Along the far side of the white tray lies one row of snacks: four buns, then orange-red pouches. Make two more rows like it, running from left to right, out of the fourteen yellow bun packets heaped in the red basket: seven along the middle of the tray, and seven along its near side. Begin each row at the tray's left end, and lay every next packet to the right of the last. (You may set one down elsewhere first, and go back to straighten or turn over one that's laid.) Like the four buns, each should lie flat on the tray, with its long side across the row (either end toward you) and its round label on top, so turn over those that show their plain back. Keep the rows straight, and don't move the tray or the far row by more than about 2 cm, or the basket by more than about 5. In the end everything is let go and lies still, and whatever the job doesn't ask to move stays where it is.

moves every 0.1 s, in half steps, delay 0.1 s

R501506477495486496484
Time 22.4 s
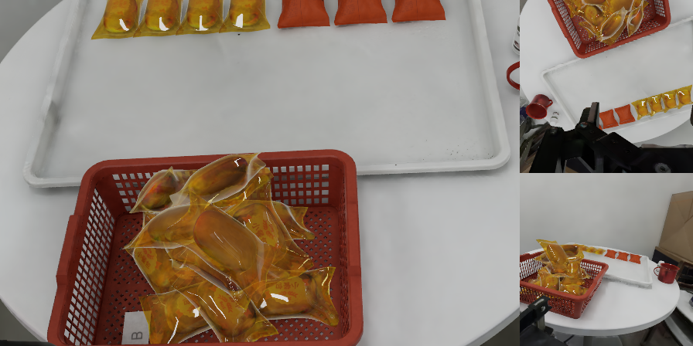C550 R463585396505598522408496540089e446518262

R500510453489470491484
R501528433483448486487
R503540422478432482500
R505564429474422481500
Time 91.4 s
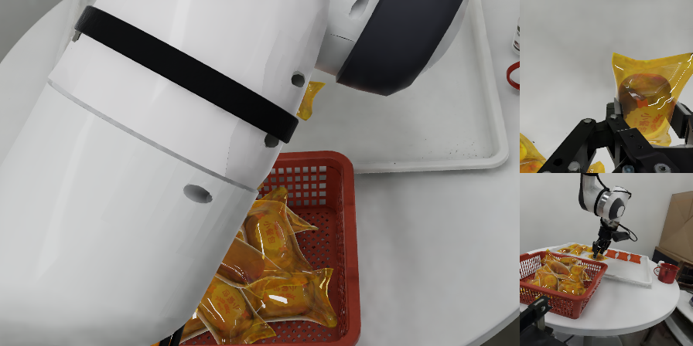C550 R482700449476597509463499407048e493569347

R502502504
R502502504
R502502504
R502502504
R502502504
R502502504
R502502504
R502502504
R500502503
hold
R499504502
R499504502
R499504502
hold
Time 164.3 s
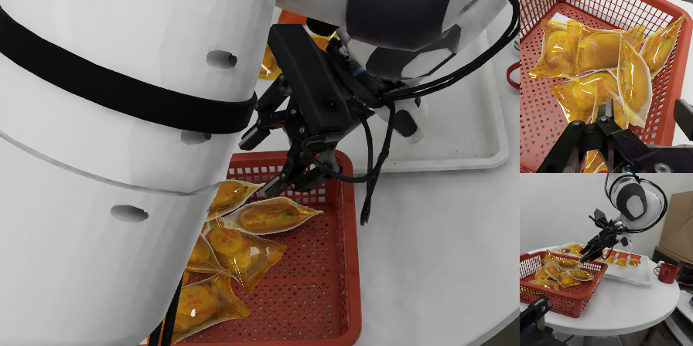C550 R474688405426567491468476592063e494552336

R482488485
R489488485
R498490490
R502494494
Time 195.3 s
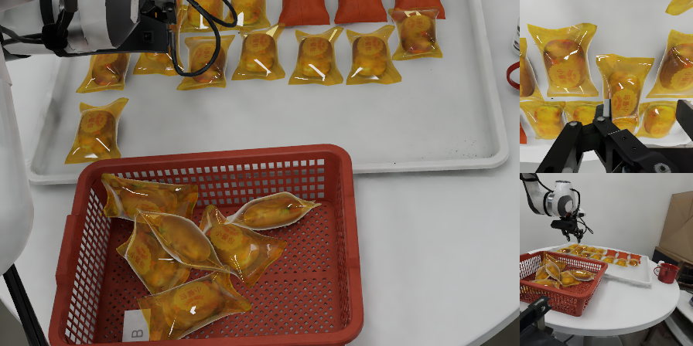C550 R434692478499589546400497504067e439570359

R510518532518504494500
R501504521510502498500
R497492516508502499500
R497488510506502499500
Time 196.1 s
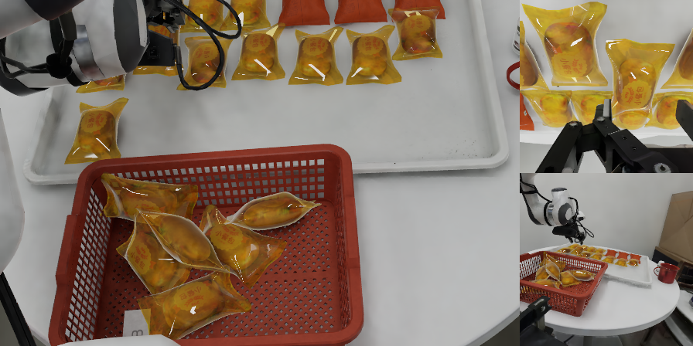C550 R436695483504584554400500507067e435577360

R503504497
R503502497
hold
hold
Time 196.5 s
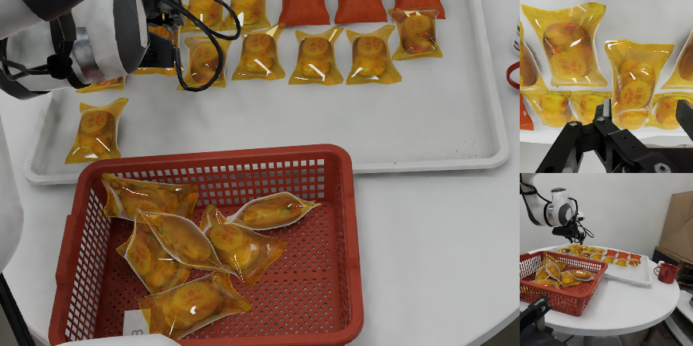C550 R436695483504584555400501507067e435578360

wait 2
R504518511497500513500
R507538526495498525500
R508556540495498525500
R514568556496496517500
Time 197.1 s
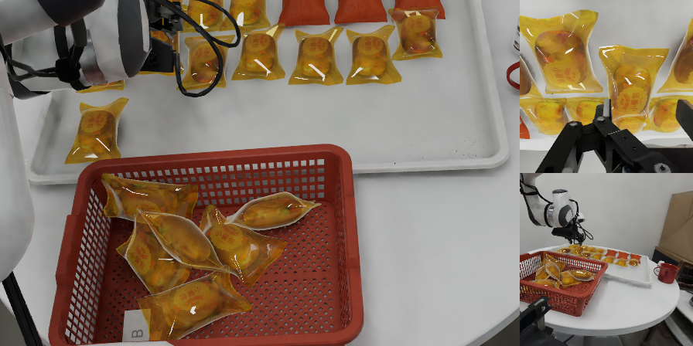C550 R435698483500584554400495507067e438580361

R511568559498496509500
R495568559501496506500
R485554550500494503500
R485538540
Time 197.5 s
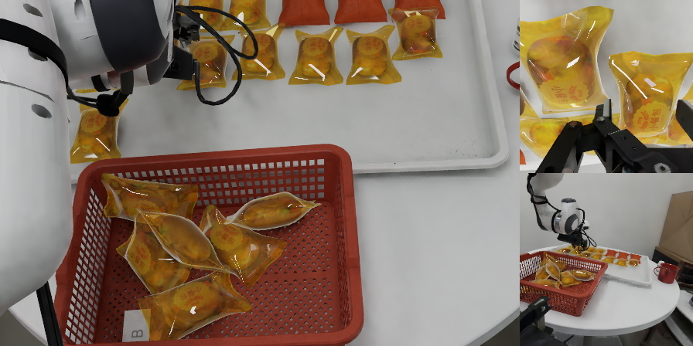C550 R438707489496585553401490508067e445590363

R493522528499496502460
R497508519499496502460
R500500513499496502460
R499496507499496502460
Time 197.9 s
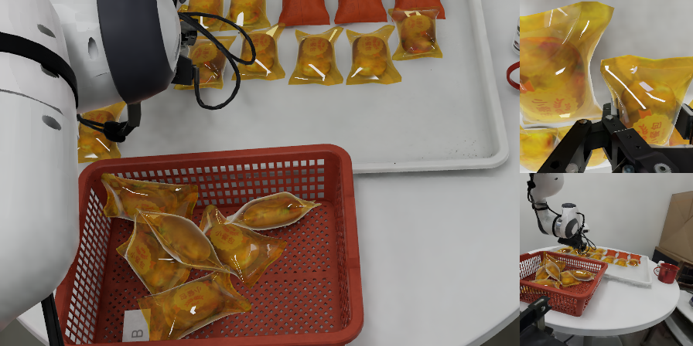C550 R437710492495584554401489507052e445597364

R499496504497496500460
R500496503497496500460
R500496503497496500460
R500494500
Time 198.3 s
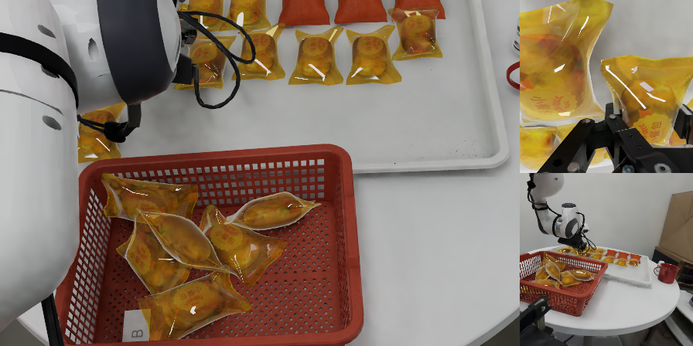C550 R437710492495584554401489507050e445597364

R500494500
R501492498
R500492497
R501490496
R502482491
R502472486
R502442486
R502412486
R502420486
R500440482494496501490
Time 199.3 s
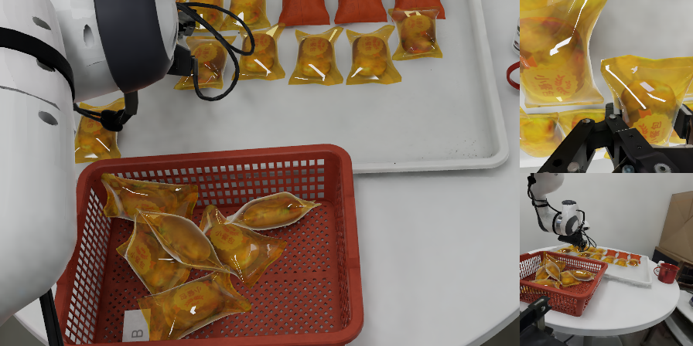C550 R437705493495583555401489507050e445594364

R499468476493496502490
R500488474492496501490
R499496476493496502490
R498494480493496502490
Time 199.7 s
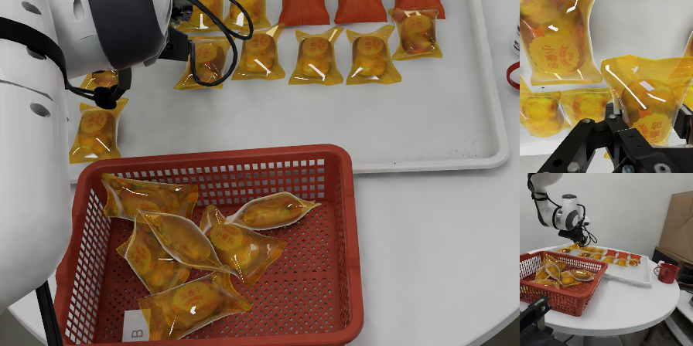C550 R437700492495583555401490507050e445588363

R499490486496498502490
R499488492
R501492496
R501498496
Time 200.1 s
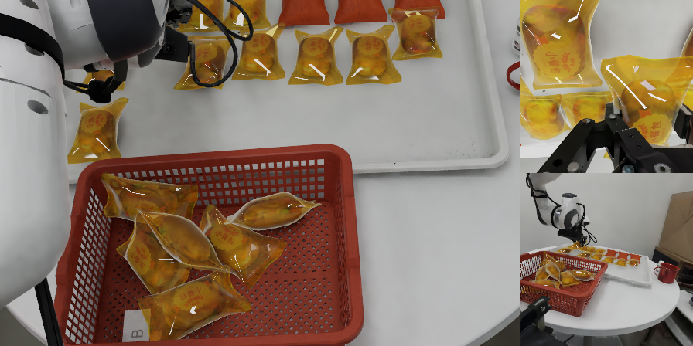C550 R437699491494584554401489506050e445586363

hold
R502504501
R500504503
R501504506
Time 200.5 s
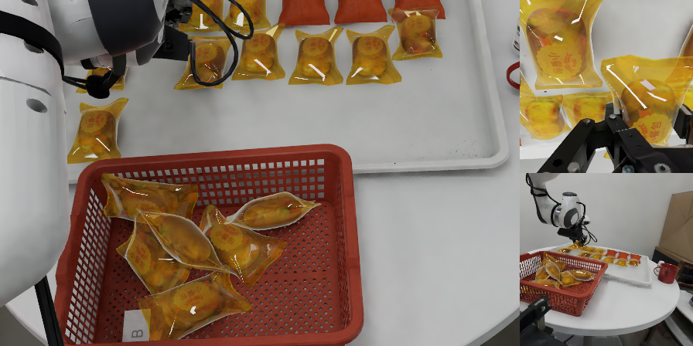C550 R437699490494585553401489506050e445584363

R501502506
R501502506
R501502506
R501502506
R501502506
R501502506
R501502506
R501502506
R501502506
R499502504
R499504504
R500504503
hold
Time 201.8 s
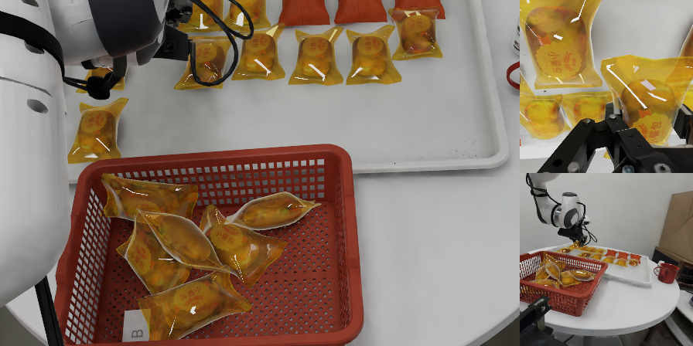C550 R437699490494585553401489506050e445585363

hold
hold
hold
hold
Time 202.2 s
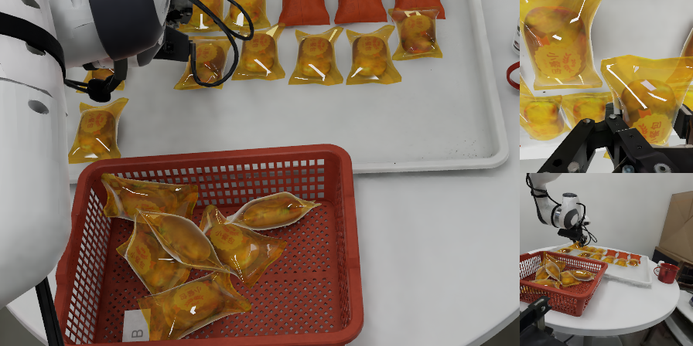C550 R437699490494585553401489506050e445585363

R499486479486498498490
R499476460471496497490
R500490438449494496490
R500502422433492493490
R499524439447492495490
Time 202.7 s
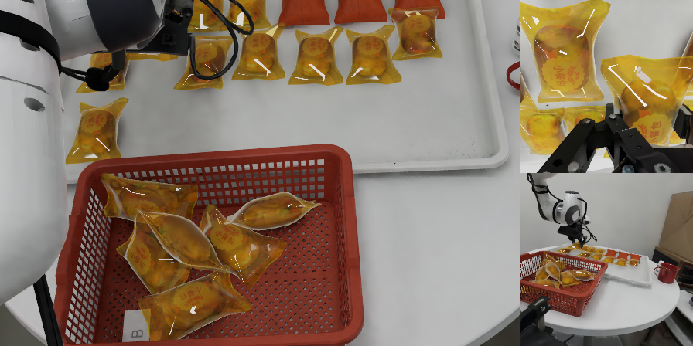C550 R437701485493592539401490506050e445583363

R500544466468494494490
R502552486487498494490
R504558495494498495490
R503546500
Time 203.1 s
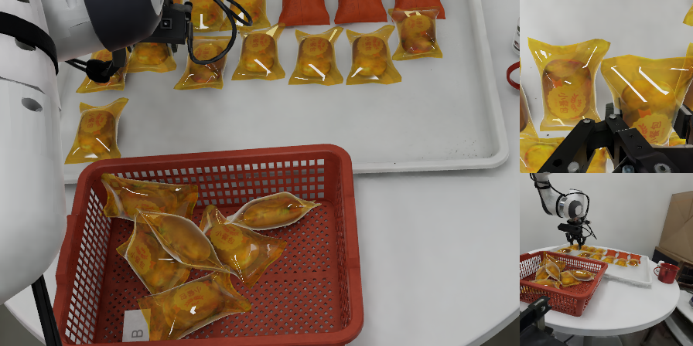C550 R436704479493597522401491505050e445584363

R502532504
R503514505501498496514
R503504505501498496514
R505500504501498496514
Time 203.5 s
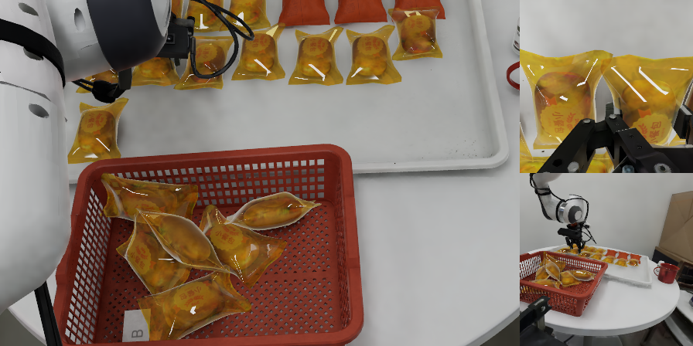C550 R436710479493598521400492505053e445589363

R506498502498500496508
R504500501
R506502499
R504502498
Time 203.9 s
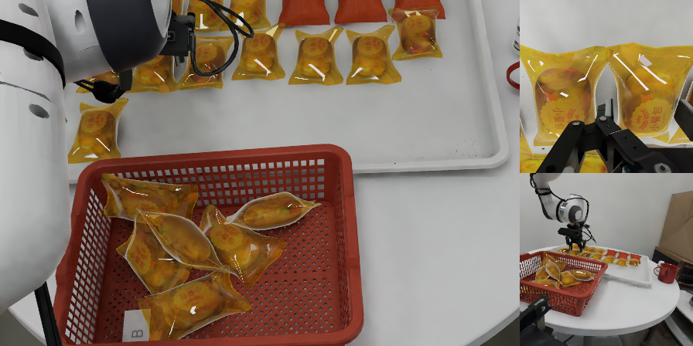C550 R436709480493598521400492505064e445589363

R501504498
hold
hold
hold
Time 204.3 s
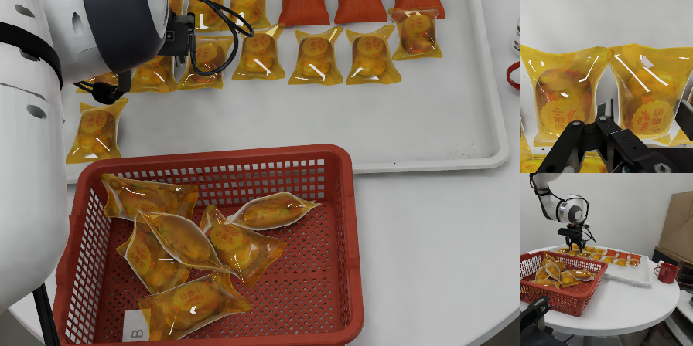C550 R436710480494598520400493504064e444590363

R503488490
R505476478
R504478480
R502478478
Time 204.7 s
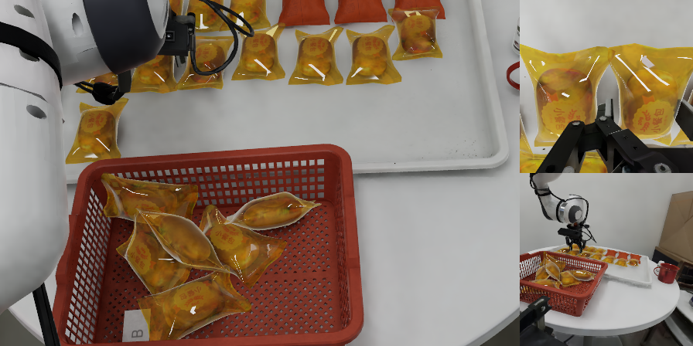C550 R436710480494598520400493505064e444590363

R501480480
R501484480
R501486480
R503486481
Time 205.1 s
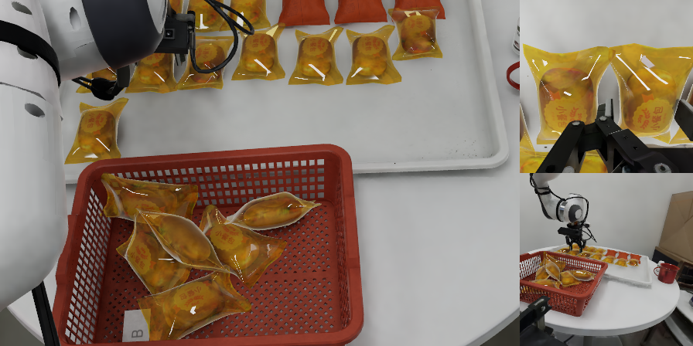C550 R436708480495598520400493505064e444588363

R501490480
R502500476
R502514473
R502522476
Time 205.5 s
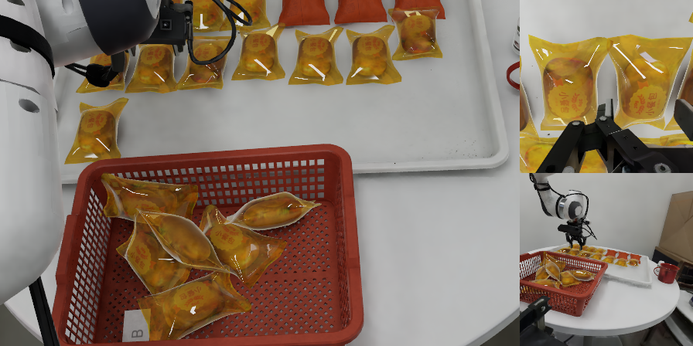C550 R436704480495597522400493505064e444585363

R501520483
R499514494
R499504502
R498500506
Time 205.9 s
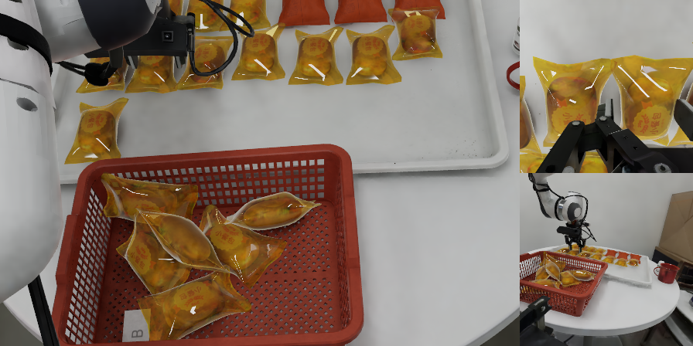C550 R437707476495598520400494505064e444584363

R496498507
R496498507
R496498507
R499498507
R501500506
R501502506
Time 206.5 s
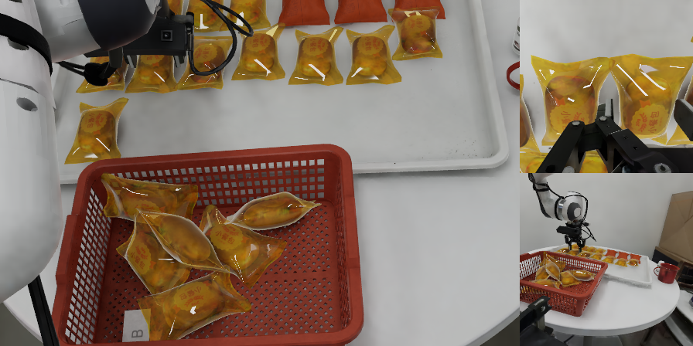C550 R436707477495598520400494505064e444584363

R500502503
R502504501
R502504501
R502506501
R502506501
R507476498
R514446496500500500500
R546412494503500497500
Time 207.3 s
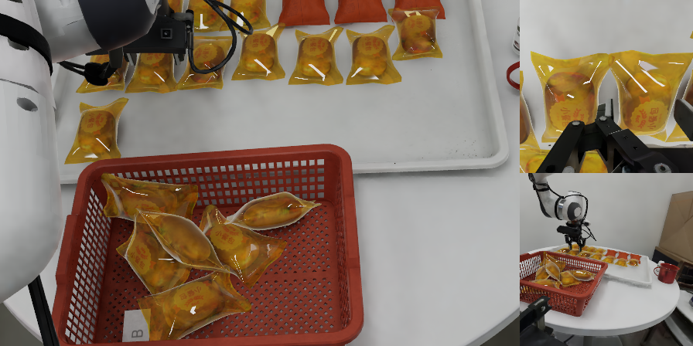C550 R437706477495598521400494505064e444583362

R577386489502498494500
R599402478501498493500
R608430467498496493500
R606458460497496495500
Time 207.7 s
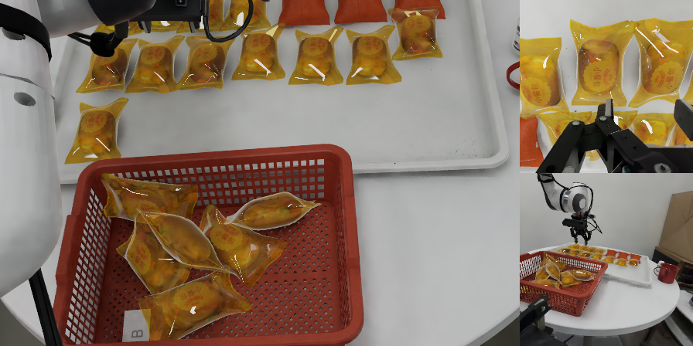C550 R446693481497597525400495507064e447577361

R574480460495494496500
R572490464497494495500
R567492470499494494500
R569490474499494494500
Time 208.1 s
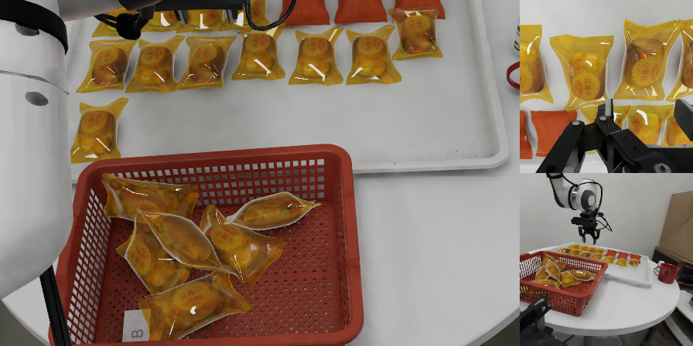C550 R460691479499597524400497508064e452573360

R565488478501494496500
R553486479501494496500
R540496484501492496500
R526502488501492496500
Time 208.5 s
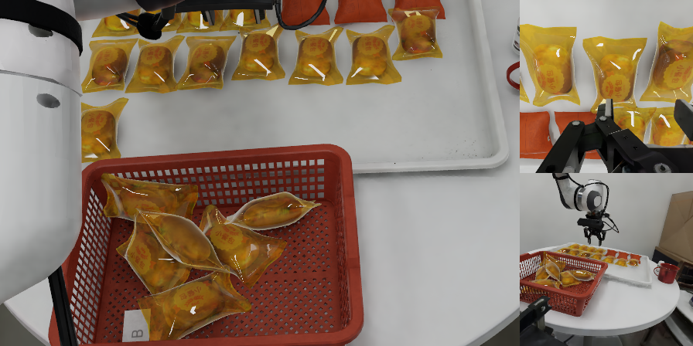C550 R469691478501597524400499508064e456573360

R516508490503492497500
R515512492503494497500
R515516494503494497500
R517518496503494497500
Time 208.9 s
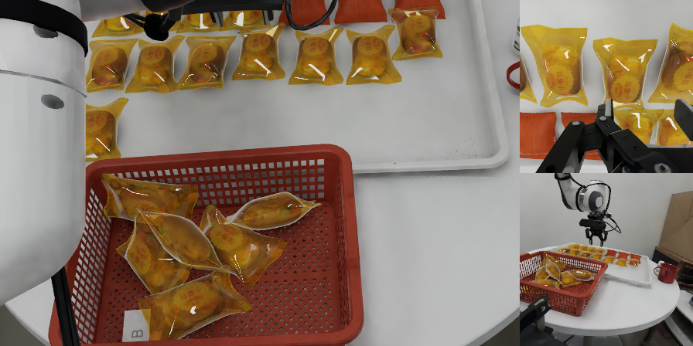C550 R471692478501597524400499508064e457573360

R517518498503494497500
R516514503503494497500
R512510505504494498500
R511504506504494498500
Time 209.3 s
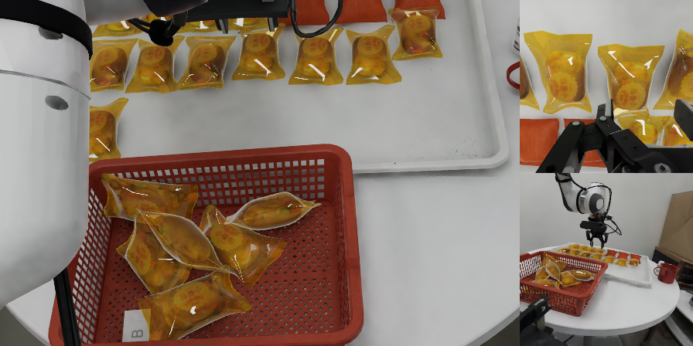C550 R473694477501597523400500508064e457574361

R508502506504494498500
R505500507504494498500
R505500507504494498500
R505500507504494498500
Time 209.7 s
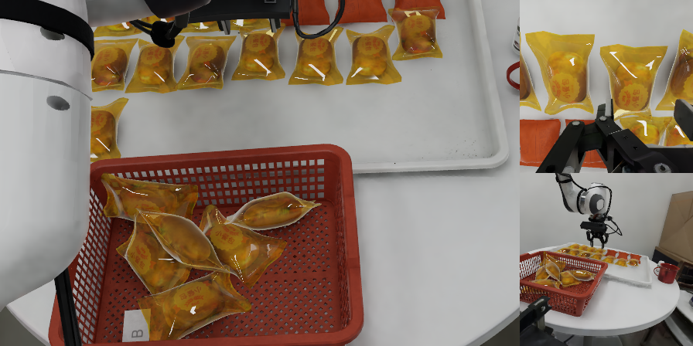C550 R473695477501597523400500508064e457574361

R503502505504494498500
R503502503
hold
hold
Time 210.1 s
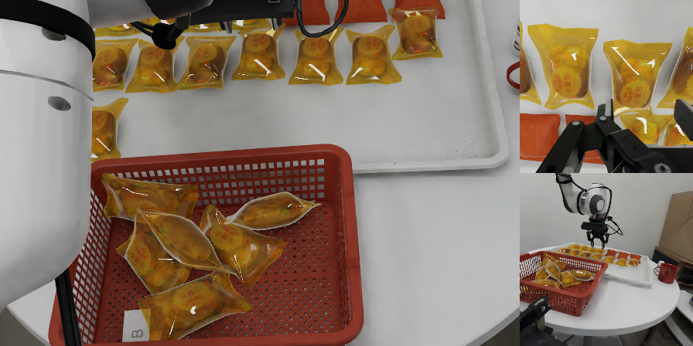C550 R474695478502597525400501505064e458575361

hold
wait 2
R499524507499502502509
R501548514499504502509
R501568521500504500507
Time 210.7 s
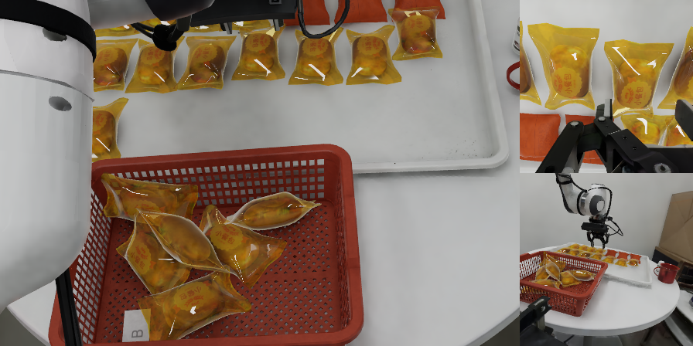C550 R474696478502597525400501505069e458576361

R501582527
R503580528
R504574532
R504554529
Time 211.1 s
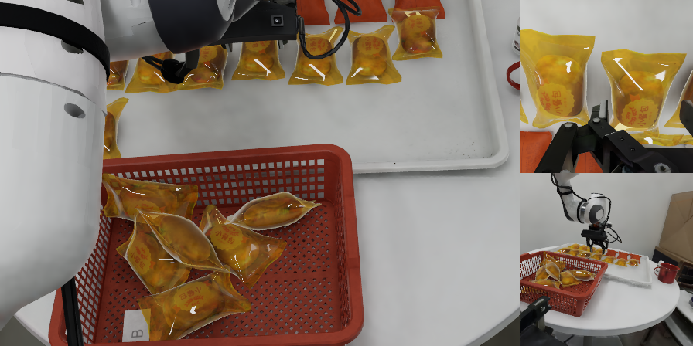C550 R474706479502597525400501504073e458585363

R505536525
R503516518502504501460
R503504513499504502460
R502496507499504502460
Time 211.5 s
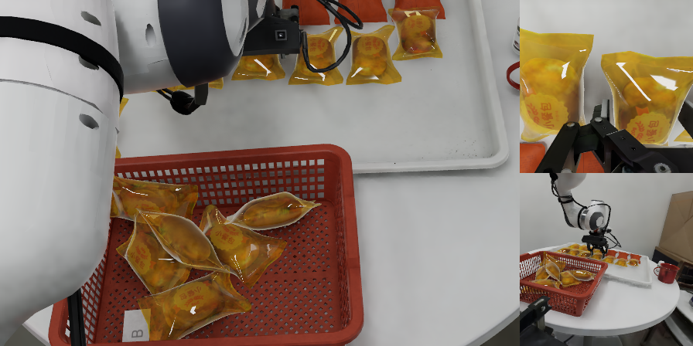C550 R474712481502597526400501504065e458593364

R500494503499504502460
R498496499496504502460
R498496496496504502460
R497496495496504502460
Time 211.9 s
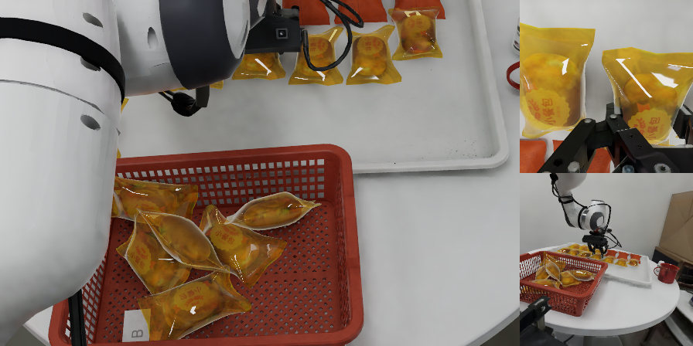C550 R475712482502596527400501505049e458593364

R497494495496504502460
R498494493
R496492492
R498492490
R498490490
R496482486
R495472481
R497440485
R497412487
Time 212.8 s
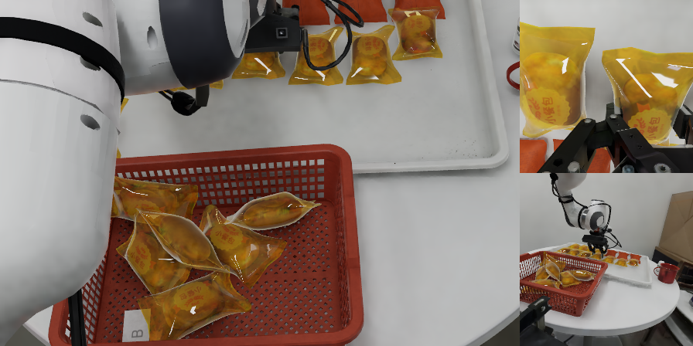C550 R475711482502596527400501505049e458592364

R497420485
R495440478494502501490
R493468471492502501490
R493488468492502501490
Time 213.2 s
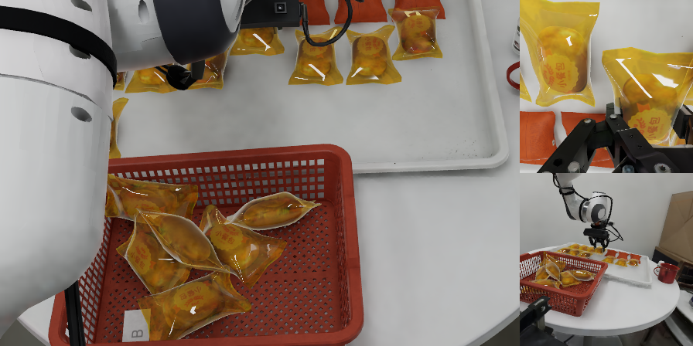C550 R475701485502596529400500505049e458586363

R492496470492502501490
R492494472492502501490
R494490479494502501490
R497488485
